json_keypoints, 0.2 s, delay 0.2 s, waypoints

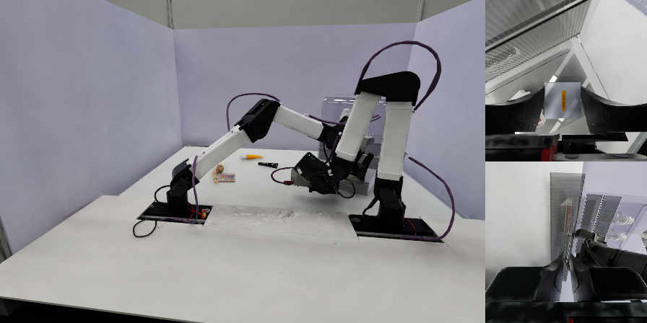R 220 -193 50, 95 -15 -27, 27 -2 96, 10. L 287 -285 37, 43 -64 -63, -83 -56 0, 72. Camera -674 9 403, 94 13 -32, 14 -99 0
{"right": {"points": [105.5, -174.8, 82.6, 215.7, -192.3, 36.1, 223.7, -192.8, 64.5]}, "left": {"points": [235.6, -207.3, 113.0, 249.3, -310.2, 37.3, 325.7, -258.9, 37.3]}}

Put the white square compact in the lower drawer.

{"right": {"points": [106.3, -174.7, 82.8, 217.8, -191.8, 40.7, 223.2, -192.2, 59.9]}, "left": {"points": [232.3, -197.4, 161.8, 243.9, -304.1, 87.4, 328.2, -245.2, 87.2]}}
